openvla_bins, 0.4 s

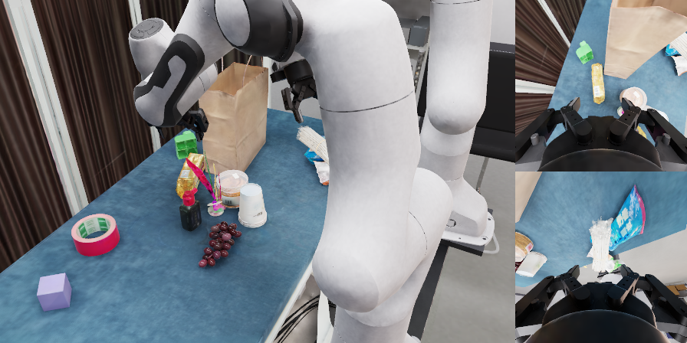R 158 -156 1308, 33 94 6, 84 -32 44, 85. L -188 -89 1150, 7 56 82, 98 11 -16, 85. Camera 764, -2 -82 -57

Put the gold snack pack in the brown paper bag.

128 128 128 128 128 128 255 127 140 144 133 124 124 255
